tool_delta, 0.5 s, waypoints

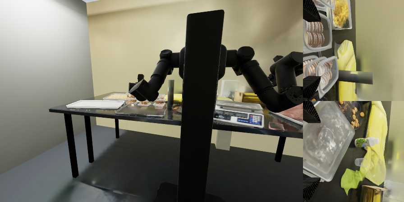R 820 103 1008, -7 57 82, 100 3 6, 105. L -45 179 1324, 30 18 94, 95 1 -30, 105. Camera 391, 0 21 98, 100 -1 0

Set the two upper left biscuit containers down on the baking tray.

L431461491509504497500
